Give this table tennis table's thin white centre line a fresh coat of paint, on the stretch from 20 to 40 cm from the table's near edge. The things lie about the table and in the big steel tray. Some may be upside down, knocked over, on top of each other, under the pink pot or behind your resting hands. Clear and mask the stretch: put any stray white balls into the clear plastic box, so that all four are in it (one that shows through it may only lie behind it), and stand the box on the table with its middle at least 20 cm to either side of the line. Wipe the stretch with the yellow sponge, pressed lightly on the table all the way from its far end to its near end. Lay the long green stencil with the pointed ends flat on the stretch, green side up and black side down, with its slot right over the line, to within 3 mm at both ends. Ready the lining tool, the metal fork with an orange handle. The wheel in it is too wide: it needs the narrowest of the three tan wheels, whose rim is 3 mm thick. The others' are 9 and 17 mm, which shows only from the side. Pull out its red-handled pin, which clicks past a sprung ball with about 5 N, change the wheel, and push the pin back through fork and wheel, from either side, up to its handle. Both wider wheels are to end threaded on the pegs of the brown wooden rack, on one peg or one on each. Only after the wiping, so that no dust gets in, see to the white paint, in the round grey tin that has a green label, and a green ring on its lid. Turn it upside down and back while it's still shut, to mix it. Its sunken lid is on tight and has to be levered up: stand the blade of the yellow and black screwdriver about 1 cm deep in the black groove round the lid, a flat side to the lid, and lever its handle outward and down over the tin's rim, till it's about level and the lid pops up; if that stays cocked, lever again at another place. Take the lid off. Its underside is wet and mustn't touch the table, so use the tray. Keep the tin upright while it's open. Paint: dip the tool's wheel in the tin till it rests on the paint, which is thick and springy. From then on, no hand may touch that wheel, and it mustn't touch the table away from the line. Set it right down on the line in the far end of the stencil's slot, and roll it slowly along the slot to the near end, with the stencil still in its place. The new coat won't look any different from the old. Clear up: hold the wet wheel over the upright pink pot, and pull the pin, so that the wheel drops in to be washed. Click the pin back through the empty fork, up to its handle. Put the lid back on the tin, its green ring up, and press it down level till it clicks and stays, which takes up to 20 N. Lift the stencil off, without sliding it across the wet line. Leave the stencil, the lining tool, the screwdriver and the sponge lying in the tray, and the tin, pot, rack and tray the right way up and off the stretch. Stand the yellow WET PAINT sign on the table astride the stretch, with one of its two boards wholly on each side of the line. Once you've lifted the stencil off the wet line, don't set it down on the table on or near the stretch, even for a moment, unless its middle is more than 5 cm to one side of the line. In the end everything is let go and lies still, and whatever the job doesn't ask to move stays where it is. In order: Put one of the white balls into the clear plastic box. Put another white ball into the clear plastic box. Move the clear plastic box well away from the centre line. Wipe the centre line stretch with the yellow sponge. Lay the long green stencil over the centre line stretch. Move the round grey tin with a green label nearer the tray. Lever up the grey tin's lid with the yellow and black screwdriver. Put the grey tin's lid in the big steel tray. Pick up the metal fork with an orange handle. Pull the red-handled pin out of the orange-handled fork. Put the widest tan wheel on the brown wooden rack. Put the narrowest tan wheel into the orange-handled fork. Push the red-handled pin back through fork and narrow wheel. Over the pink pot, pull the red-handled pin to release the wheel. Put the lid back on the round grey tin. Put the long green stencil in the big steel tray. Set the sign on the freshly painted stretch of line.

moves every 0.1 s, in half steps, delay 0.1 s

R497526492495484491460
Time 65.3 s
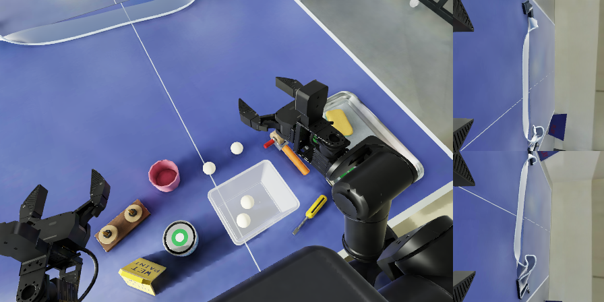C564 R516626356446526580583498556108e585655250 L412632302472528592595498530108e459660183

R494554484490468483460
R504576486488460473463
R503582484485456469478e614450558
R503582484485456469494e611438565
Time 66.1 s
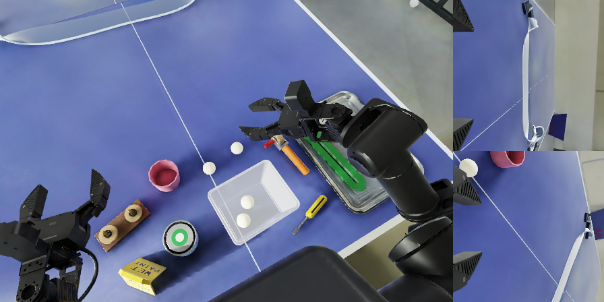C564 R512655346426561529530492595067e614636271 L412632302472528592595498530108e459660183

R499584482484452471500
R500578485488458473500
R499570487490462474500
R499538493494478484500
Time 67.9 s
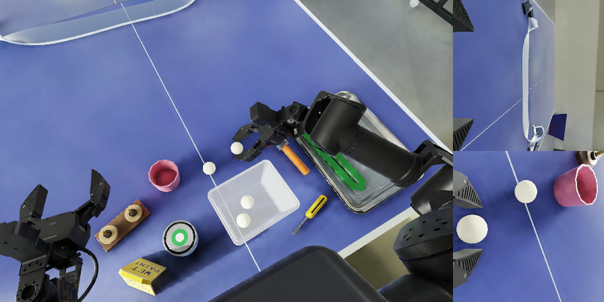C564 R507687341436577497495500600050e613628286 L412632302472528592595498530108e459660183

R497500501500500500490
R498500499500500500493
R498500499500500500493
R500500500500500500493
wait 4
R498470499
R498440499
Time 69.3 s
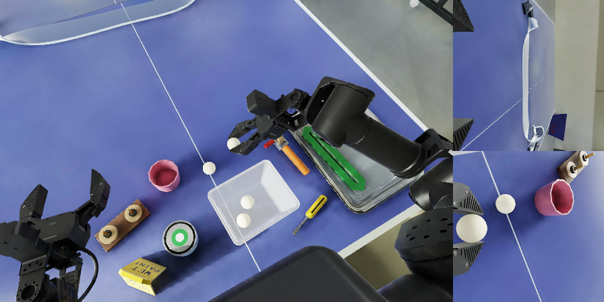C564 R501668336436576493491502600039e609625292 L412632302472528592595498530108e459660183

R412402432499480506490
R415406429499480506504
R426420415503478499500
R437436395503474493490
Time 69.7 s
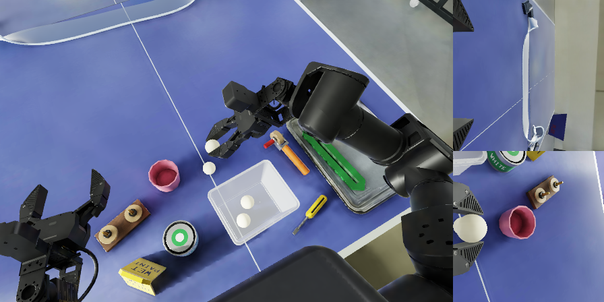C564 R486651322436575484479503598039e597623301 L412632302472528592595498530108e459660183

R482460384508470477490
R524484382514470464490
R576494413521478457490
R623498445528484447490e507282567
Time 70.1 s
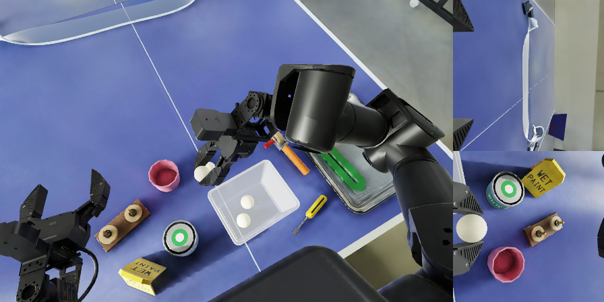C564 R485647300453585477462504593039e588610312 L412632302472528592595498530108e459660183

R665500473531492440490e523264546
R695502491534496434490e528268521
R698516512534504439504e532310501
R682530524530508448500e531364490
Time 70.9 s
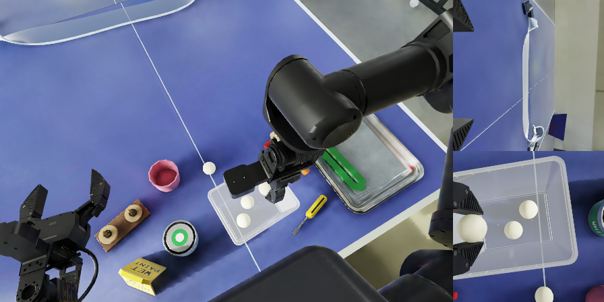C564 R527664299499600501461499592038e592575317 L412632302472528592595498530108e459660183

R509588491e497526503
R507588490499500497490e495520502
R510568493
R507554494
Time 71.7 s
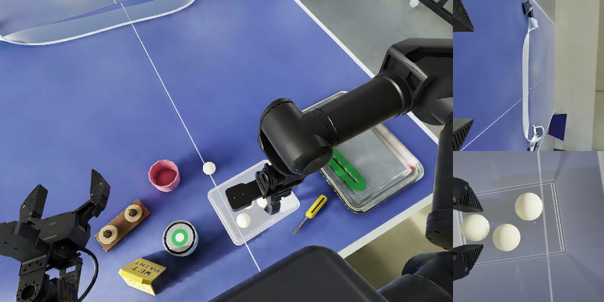C564 R528684298500600500461500592048e590582318 L412632302472528592595498530108e459660183

hold
hold
hold
hold
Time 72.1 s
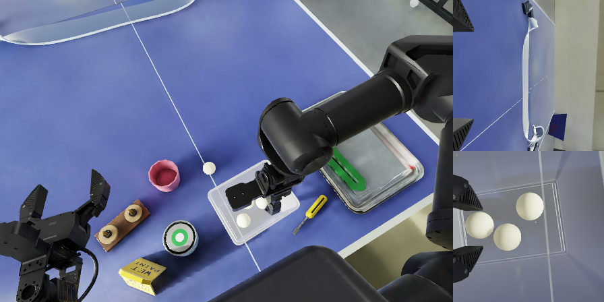C564 R528683298500600500461500592051e590580318 L412632302472528592595498530108e459660183

hold
R500470500
R500440500
R494414504
R493406506
R483400514501502507500e516428483
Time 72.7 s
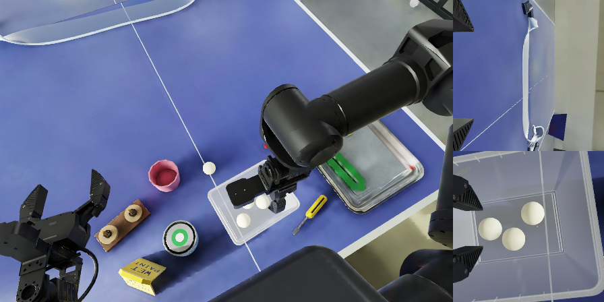C564 R529669297502600499461502592051e592573317 L412632302472528592595498530108e459660183

R475398522502502510500e521426479
R449418550503506519515
R427440566499508526515
R408468579497512531511
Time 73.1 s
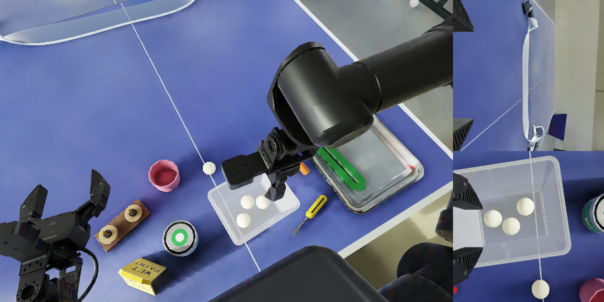C564 R519653305490600499463498593062e595565314 L412632302472528592595498530108e459660183

R403490579493512534500
R404514578488508536500
R407530575485506539500
R429570551478498540500
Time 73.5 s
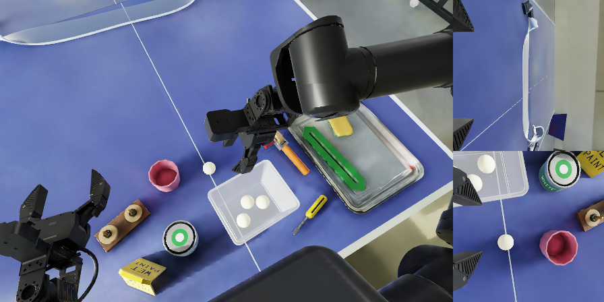C564 R497653321463593494468494595065e600573314 L412632302472528592595498530108e459660183

R447600531474490543500
R478608510475490532500
R493596501479492523500
R500554500488496512500e502544496
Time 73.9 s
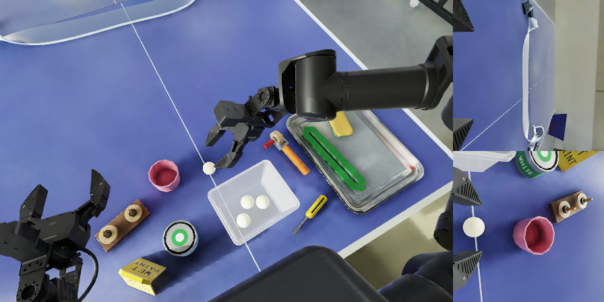C564 R489667325443579478462498592065e603584313 L412632302472528592595498530108e459660183

R506526501e502524496
hold
R500498504
hold
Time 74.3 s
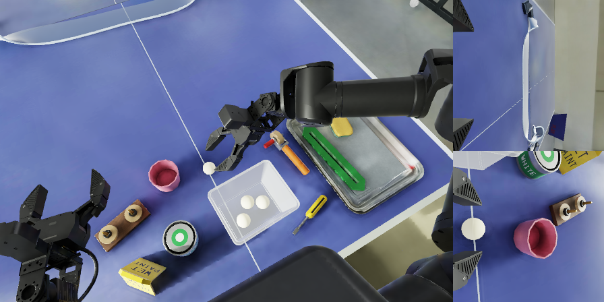C564 R489672324441577475461500592065e604589312 L412632302472528592595498530108e459660183

hold
hold
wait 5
R493518497
R487538494
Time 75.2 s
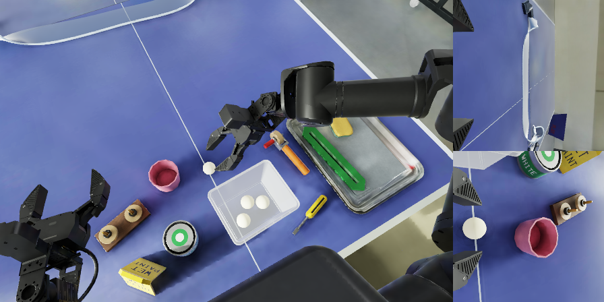C564 R489673325440577475461499592065e603590313 L412632302472528592595498530108e459660183

R483554488
R483560488
R485554489
R490548489
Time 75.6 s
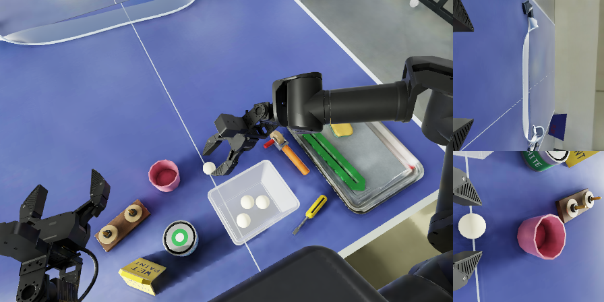C564 R485683324440576475461499592065e599593314 L412632302472528592595498530108e459660183

R494528493498500499466
R498512495498500499466
R499502497500500500473
R500502496500498500490
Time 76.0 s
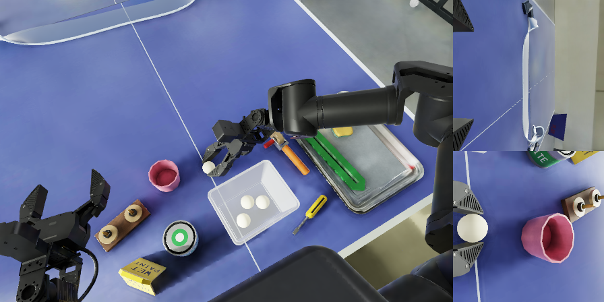C564 R485686324441577475461500592039e597595314 L412632302472528592595498530108e459660183

R500502496500498500493
R500502496500500500493
R499502497500500500493
R500502496
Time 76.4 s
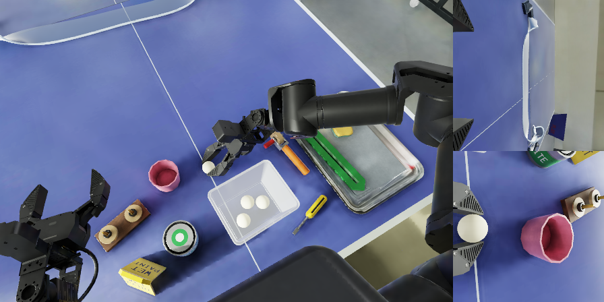C564 R484686324440576475461499592039e597595314 L412632302472528592595498530108e459660183

R500502496
R500502496
R500502496
R500502496
R500502496
R500502496
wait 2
R501472498
R501442498
R515402507503486499490
R531382509505472498490
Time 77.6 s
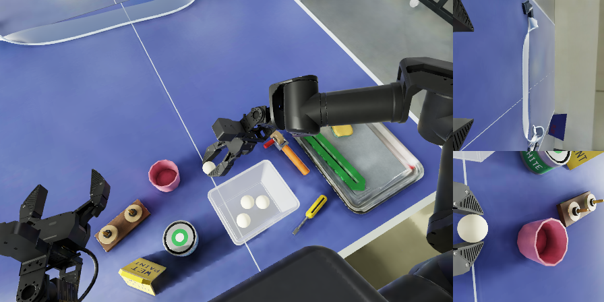C564 R487678321444577471456502590039e599591314 L412632302472528592595498530108e459660183

R551376518509458495490
R568380515510446493490
R569392502514442493490e519474491
R568408489516444494490e517482490
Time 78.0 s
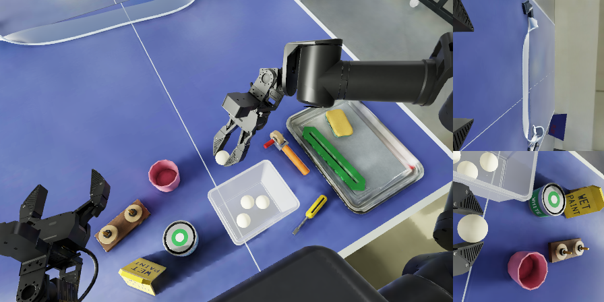C564 R498658320460581458430502571039e603583313 L412632302472528592595498530108e459660183

R562436445518444495490
R558462419523444493490
R551488391523448493490
R543506384522454495490
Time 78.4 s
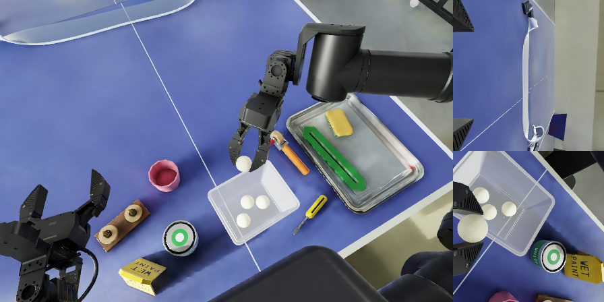C564 R511648308482589457407500538039e607580311 L412632302472528592595498530108e459660183

R538536396518462495490
R529558416514470498490e503524497
R518576451508484497490e500536500
R510582472501492498490
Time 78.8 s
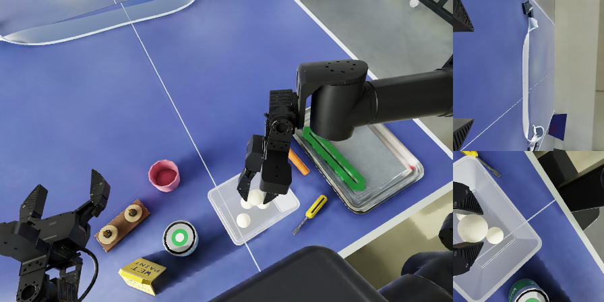C564 R518659289495594466401500513039e609583310 L412632302472528592595498530108e459660183

R504584491
R504584495
R503570499
R503554499
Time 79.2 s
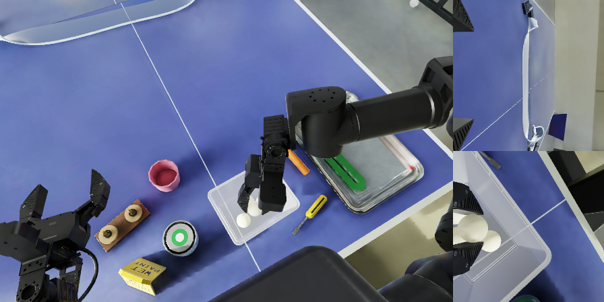C564 R519674288496594466401500512039e607588310 L412632302472528592595498530108e459660183

R500528500500502500514
R500510500500502500514
R498500504500500500512
R499500502500500500505
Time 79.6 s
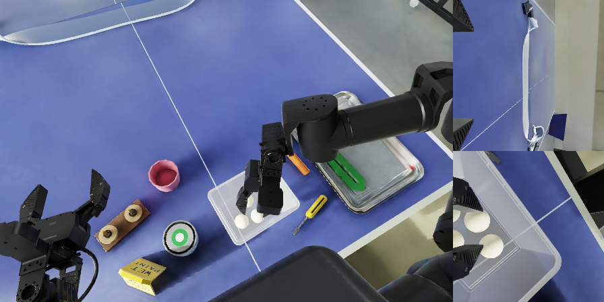C564 R519678287496594466401500512050e606590311 L412632302472528592595498530108e459660183

hold
hold
hold
hold
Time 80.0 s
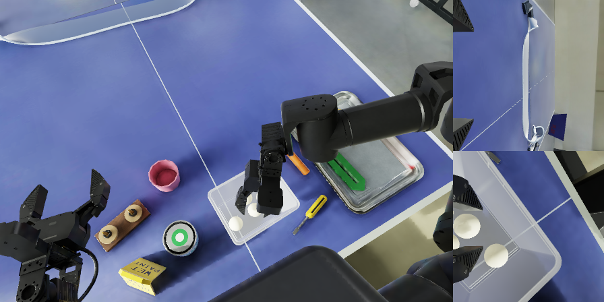C564 R519678287496594466401500512051e606590311 L412632302472528592595498530108e459660183

hold
hold
hold
hold
R499468502 L508500512492514503460
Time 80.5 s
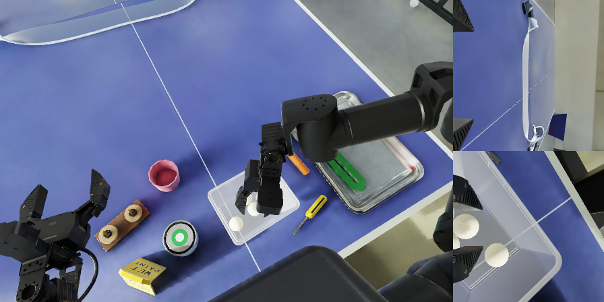C564 R519678287496594466401500512051e607589311 L412632302472528592595498530108e455659184

R499438502 L514500524485526504460
R495412506 L510492535478536510460
R497404507 L516492542474546510460e333442559
R498404534502516505500 L522490545471548511466e334420557
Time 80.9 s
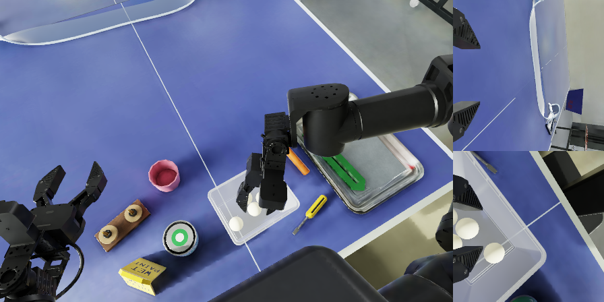C564 R519663287497593465401502512051e610586309 L418632308496541591600504503063e436653191

R502410560502530505500 L525496542468548512476
R508442594501546507535 L553500539471550511487
R511470612500556509535 L570506534471548511495
R519488620499562508527 L597514528469550510500
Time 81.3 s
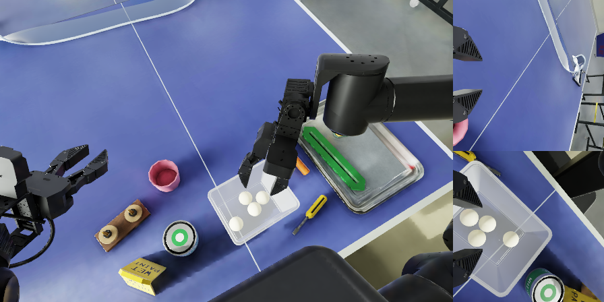C564 R521652303483593467409497541076e617582304 L429633315522560577594508466039e411635204

R518490617499562508510 L609516525469550510500
R523494609498562505500 L619520518471546511500
R531496602498562505500 L621520515475542511500e490418592
R541500589498562505500 L626520508476540509500e507428591
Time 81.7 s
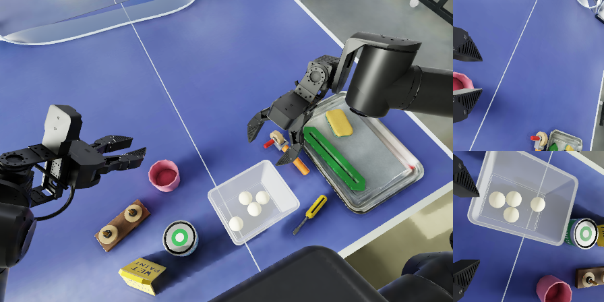C564 R525651325466591477436495576086e624582297 L453637319541575552577503436039e404619220

R550504579498562504500 L619520507478536510500
R557508569497562501500 L624522501481534509500
R560510562497560501500 L622524496482532507500
R566514554498560499500 L620526486484526506500
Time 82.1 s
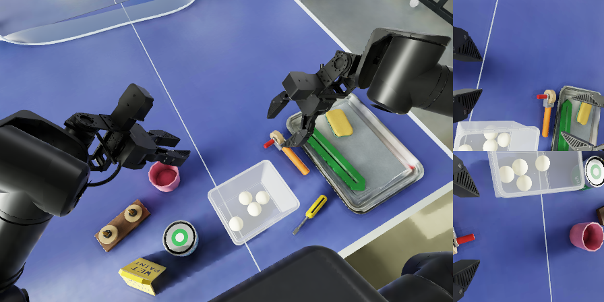C564 R535653338458590491470496595086e630582291 L475640319546583532561497421039e409609236

R573516548498560499500 L619526479486520507500
R575518542498558499500 L615528464492512503500e546484549
R579518540496560498500 L613528454497506501500e533484534
R583522535496560498500e517488472 L590522461
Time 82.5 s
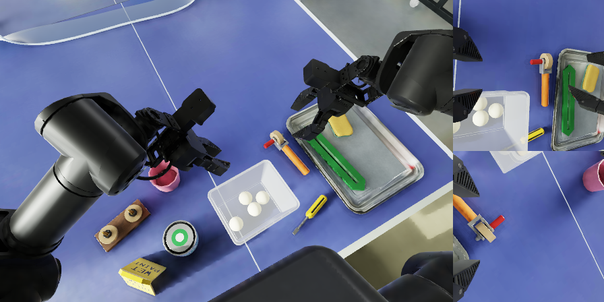C564 R551658348459591510519498598086e634582284 L501646312547586520551492414039e420607249

R586524532496560498500e515486472 L583518462
R595530527494562495500 L542512479e512494512
R595530527495562496500 L509504495e492478503
R593526528496560498500 L493500506
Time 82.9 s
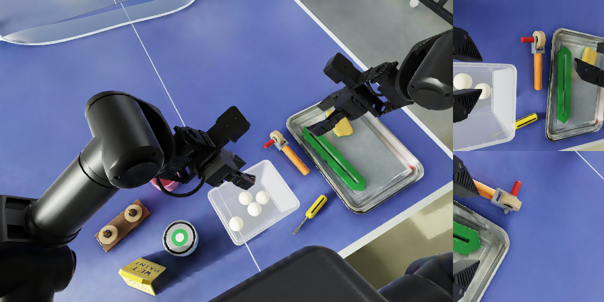C564 R569663355469592524559499581086e637581279 L512648307547586519550492414039e423606251

R593528526495560498500 L497502503
R593528528495562498500 Le487472499
R591530527495562498500 Le483464499
R586528523495556498500 L492502503
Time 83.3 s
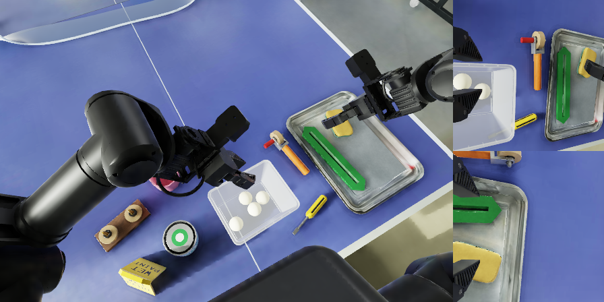C564 R587668360483593532588500547086e638581276 L512648308547586519550492414039e421602251

R577526519496548498500 L496502500
R543516511498528499500 Le494480499
R517508501498508499500 Le494480499
L497502503
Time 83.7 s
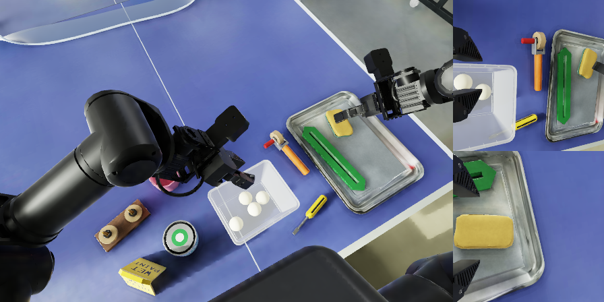C564 R597672362491594533596500528086e639582276 L512648307547586519550492414039e420599251

hold
hold
hold
L499520502
L497542503
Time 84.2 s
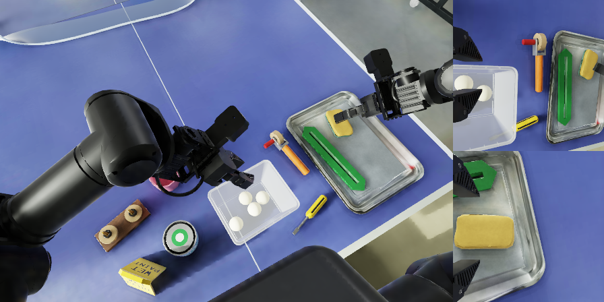C564 R597672362490594533596500528086e638582276 L512649308547586520551493414039e419599250

L495562496
L498568495e490510489
L501560494e493504492
L495552498
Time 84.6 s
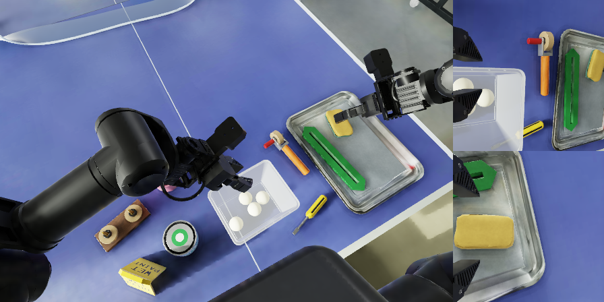C564 R597672363490594533596500528086e638582276 L511662308547586520551492414039e418602249

L499526497
L500512496
hold
hold
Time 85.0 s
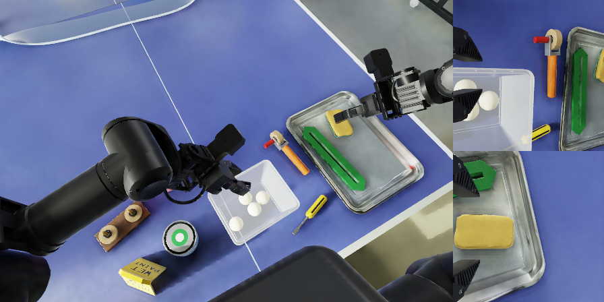C564 R597672363490594533596500528086e638582276 L511665308547586520551492414039e418603248

L500500500500500500461
L500500500500500500461
L500500500500500500471
L500500500500500500490
